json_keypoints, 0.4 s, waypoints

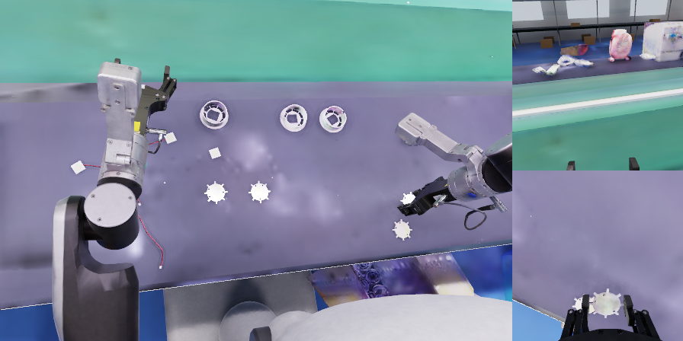R 237 -273 54, -2 0 -100, 55 -84 -1, 43. L 465 234 147, 95 -14 -27, -15 -99 -2, 69. Camera 158 191 707, 23 -22 -95, -10 -98 20
{"right": {"points": [239.3, -272.5, 173.8, 219.9, -246.5, 54.1, 254.2, -299.0, 53.6]}, "left": {"points": [350.9, 250.7, 179.3, 458.7, 190.1, 145.9, 471.9, 278.5, 147.8]}}

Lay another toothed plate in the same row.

{"right": {"points": [265.8, -127.6, 181.7, 244.1, -106.7, 61.7, 287.8, -148.4, 61.7]}}
